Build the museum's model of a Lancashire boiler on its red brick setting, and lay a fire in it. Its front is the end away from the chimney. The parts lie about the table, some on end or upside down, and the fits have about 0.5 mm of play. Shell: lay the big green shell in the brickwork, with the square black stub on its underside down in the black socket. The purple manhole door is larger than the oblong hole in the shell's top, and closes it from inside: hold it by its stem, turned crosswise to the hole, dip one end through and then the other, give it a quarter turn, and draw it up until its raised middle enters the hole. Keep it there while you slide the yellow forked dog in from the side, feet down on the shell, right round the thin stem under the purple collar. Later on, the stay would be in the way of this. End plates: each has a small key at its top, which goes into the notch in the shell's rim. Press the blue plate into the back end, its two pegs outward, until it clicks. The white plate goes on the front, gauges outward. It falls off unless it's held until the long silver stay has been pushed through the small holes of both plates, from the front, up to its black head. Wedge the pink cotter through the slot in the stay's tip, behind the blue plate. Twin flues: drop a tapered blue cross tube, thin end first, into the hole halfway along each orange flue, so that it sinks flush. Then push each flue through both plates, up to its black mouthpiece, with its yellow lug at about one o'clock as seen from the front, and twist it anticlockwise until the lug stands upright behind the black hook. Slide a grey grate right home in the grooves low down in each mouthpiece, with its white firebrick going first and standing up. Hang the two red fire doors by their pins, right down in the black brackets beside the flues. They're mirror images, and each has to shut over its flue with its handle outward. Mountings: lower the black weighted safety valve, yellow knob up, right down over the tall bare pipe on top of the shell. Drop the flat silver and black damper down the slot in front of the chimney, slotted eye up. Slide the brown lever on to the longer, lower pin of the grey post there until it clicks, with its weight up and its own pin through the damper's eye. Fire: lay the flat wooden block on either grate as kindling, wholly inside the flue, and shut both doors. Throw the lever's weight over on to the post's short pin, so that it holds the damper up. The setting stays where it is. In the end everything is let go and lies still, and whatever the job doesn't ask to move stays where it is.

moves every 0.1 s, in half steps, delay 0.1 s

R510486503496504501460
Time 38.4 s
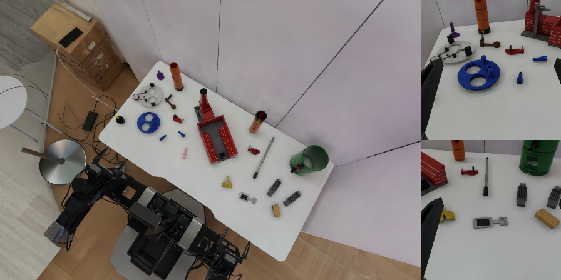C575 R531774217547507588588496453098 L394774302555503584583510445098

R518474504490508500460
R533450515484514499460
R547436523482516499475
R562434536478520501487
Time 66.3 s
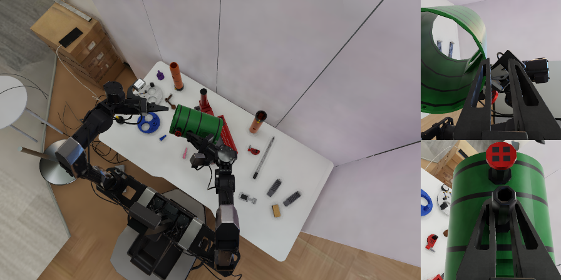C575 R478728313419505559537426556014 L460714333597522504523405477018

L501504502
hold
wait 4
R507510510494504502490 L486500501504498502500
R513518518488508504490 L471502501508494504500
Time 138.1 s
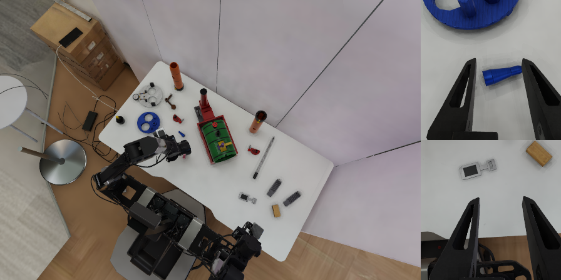C575 R544767227540573556581500441037 L432820338457557570588509547041

L453492510536496505500
L469498508518500504500
L489498508507500500500
L494498505
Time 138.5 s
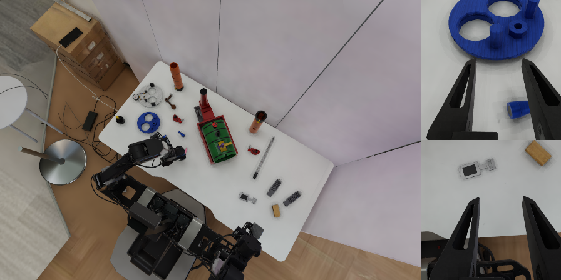C575 R544767227540573555581500441037 L424819340453538580587501550041

L498498504
hold
hold
hold
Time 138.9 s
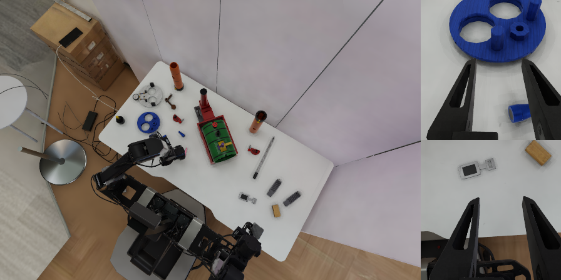C575 R544767227540573555581500441037 L423819340453538580586501550041

L501496502502500499495
L501496502502500499495
L491502519
L483508535
L480506530503498498500
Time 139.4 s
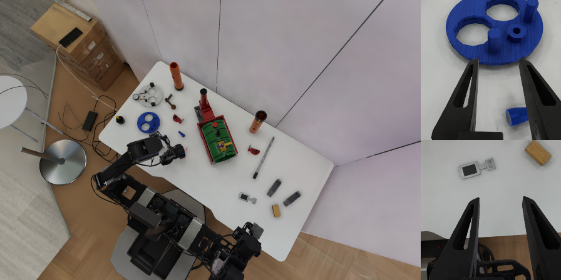C575 R544767227540573555581500441037 L423819342454538580587501549037

L481508521
L483512517
L485514516498498501500
L483514515
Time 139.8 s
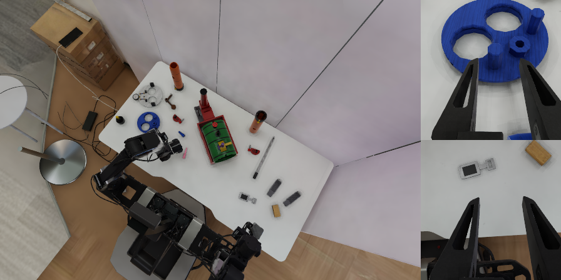C575 R544767227540573555581500441037 L420821347454537580587499550037

L491512512
L490512510
L490510510
L490510510
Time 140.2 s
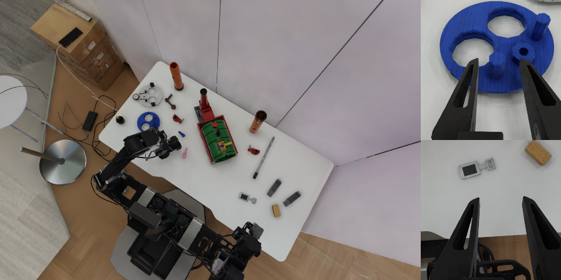C575 R544767227540573555581500441037 L418822350453537580586500550037

L490510510
L495508506
L497506502
L499504498
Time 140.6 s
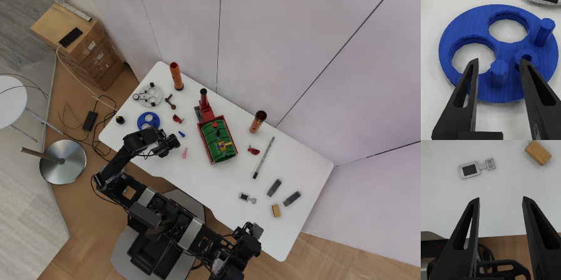C575 R544767227540573555581500441037 L417823352453537580586500551037

L499504498
L499504498
L500504500
hold
L500502500500500500463
L500502500500500500463
L500500500500500500477
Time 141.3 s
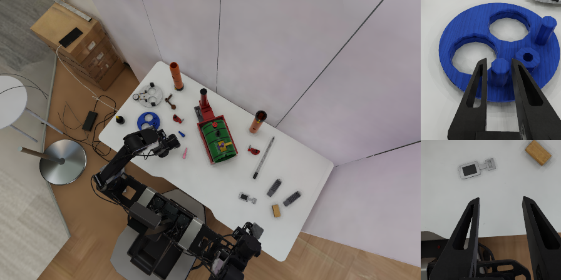C575 R544767227540573555581500441037 L417824351453537580586500551018

L500500500500500500487
L500500500500500500487
L500500500500500500487
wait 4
L507482500499502496490
L516464498498502491490
L535448494496504478490
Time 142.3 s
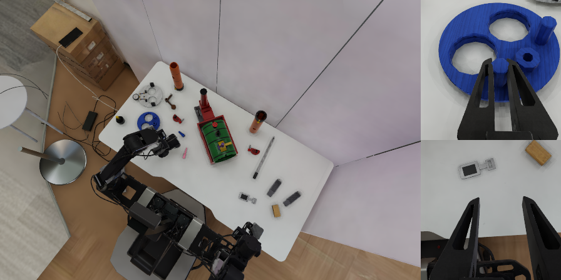C575 R544767227540573555581500441037 L417823351453539579586500551014

L553440491495506469490
L574430483491510457490
L581422475488510449490
L586416469484510445490
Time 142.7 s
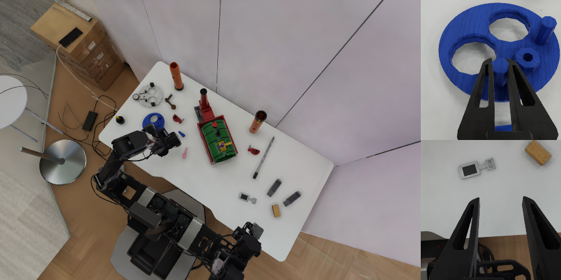C575 R544767227540573555581500441037 L426814348466555576587487548014

L585414464483510443490
L583414468481508444490
L579410476478506444490
L576406496478504444490
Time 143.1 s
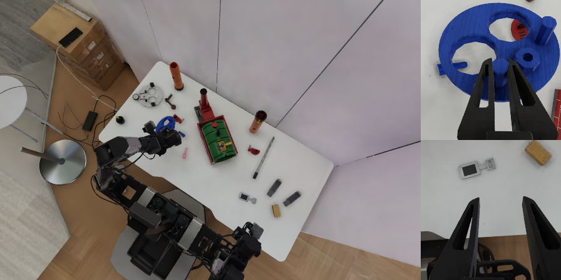C575 R544767227540573555581500441037 L442801341494574567580464548014

L573400511478502444490
L563392528481498444490
L555386537482498446490
L545378541486500448490
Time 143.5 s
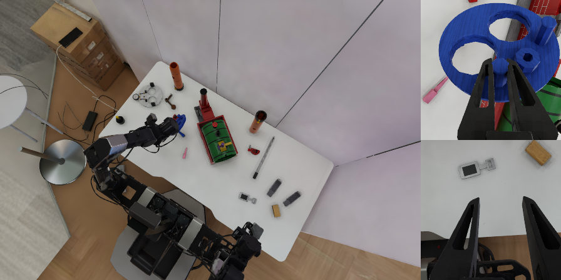C575 R544767227540573555581500441037 L456785341524582552565447555014

L538374542489502448490
L526366538493502450490
L516362535494504452490
L507358527496508454490
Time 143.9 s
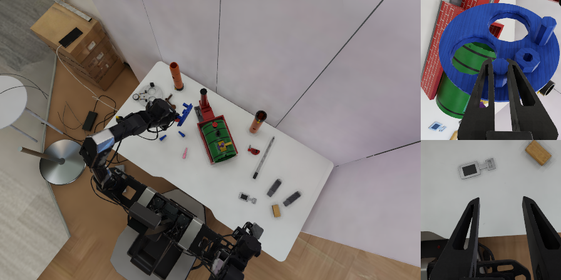C575 R544767227540573555581500441037 L463764347552575541547435560014

L499356523498508454490
L500366520501514457490
L503374520502520459490
L528452531503528478490
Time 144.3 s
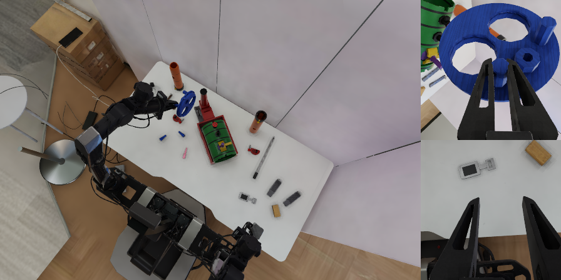C575 R544767227540573555581500441037 L465739350575558532532426559014

L554528542506534495490
L568596539503532510490
L570618531501528514490
L563614518501528512490
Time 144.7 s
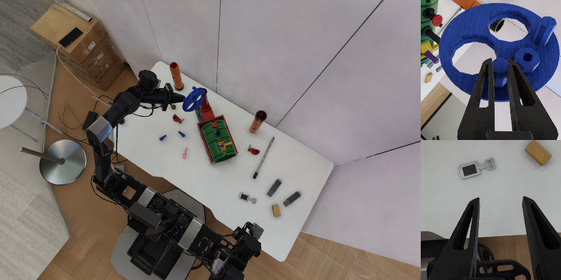C575 R544767227540573555581500441037 L474745357582555516542424549014

L562608509504528509490
L556612506504526509490
L553614501503528508490
L546614496502528509490
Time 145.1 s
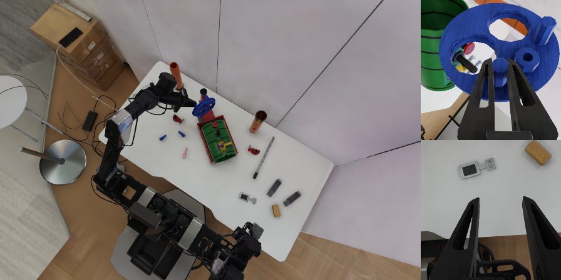C575 R544767227540573555581500441037 L484767360579561502556426538014

L542612494500524507490
L534600489501522504490
L531588487502520503490
L520574490501512502490
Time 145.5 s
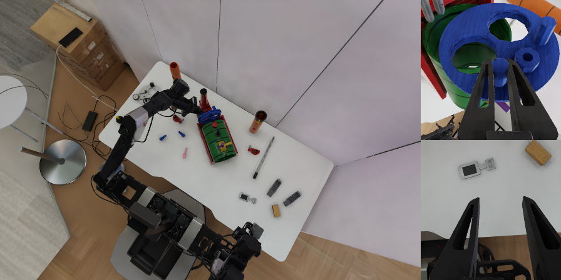C575 R544767227540573555581500441037 L491790359575565490565429528014

L515568494500508500490
L505546494
L504530495
L502514496
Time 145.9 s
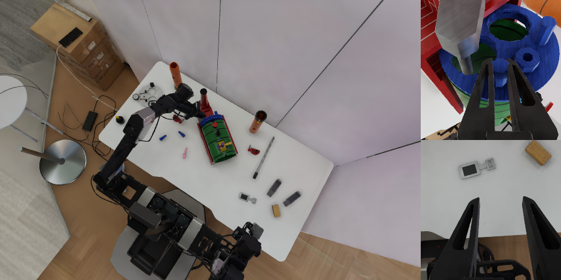C575 R544767227540573555581500441037 L492802358574566487567430525014

L505502496
L505498496
L505496496
L503494498
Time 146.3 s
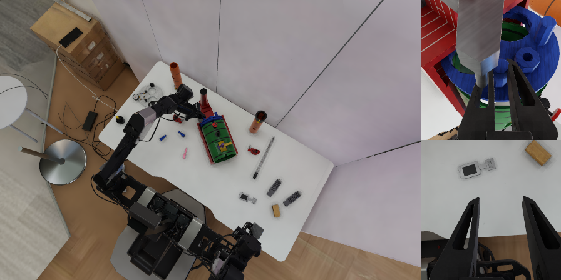C575 R544767227540573555581500441037 L492804358574566487567430525014

L505494496
L502494496
L504494495
L503494498
L503492498
L502494499
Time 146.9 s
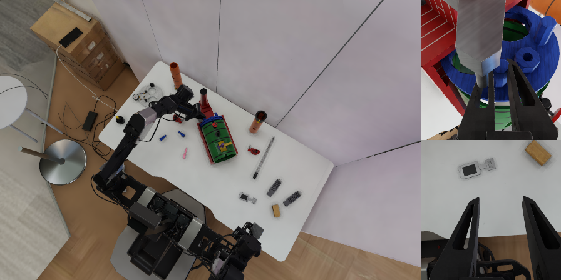C575 R544767227540573555581500441037 L493804358574566486567430525014

hold
hold
hold
hold
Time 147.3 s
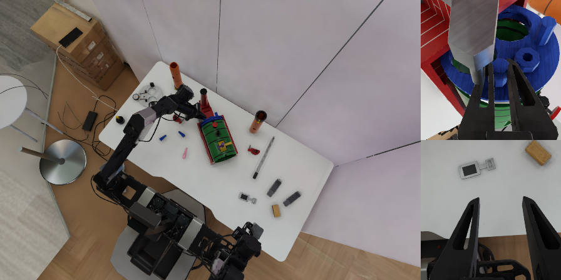C575 R544767227540573555581500441037 L493803357574565486567429524014

L500496500
L501492502502500499490
L499490498
L500488497503498500490
L501494494
L501506494500498503490
L498510497
